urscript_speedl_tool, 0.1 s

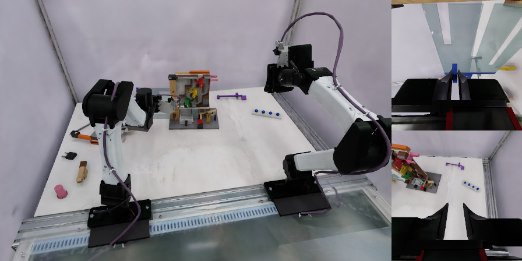R 293 455 823, -19 44 88, 98 0 21, 38. L -231 559 927, -1 13 99, -2 99 -13, 12. Camera 727, 0 63 77, 100 0 0

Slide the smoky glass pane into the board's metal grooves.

speedl(in_tool([0.000, 0.000, 0.000, 0.00, 0.00, 0.00]), a=5) # right
rq_move(145) # right
speedl(in_tool([0.002, -0.008, 0.005, 0.02, 0.01, -0.02]), a=5) # left
rq_move(255) # left
